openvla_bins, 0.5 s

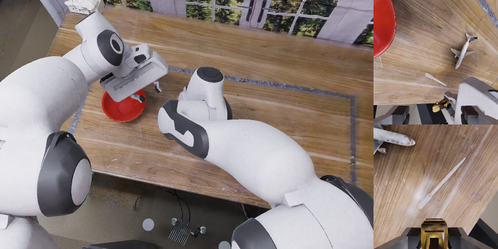R 1 27 952, -20 54 81, 28 83 -49, 25. L -118 -98 914, 51 63 58, 85 -45 -27, 51. Camera 1022, 0 -35 -94

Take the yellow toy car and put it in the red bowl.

156 107 118 107 145 192 65 153 134 125 81 90 85 175
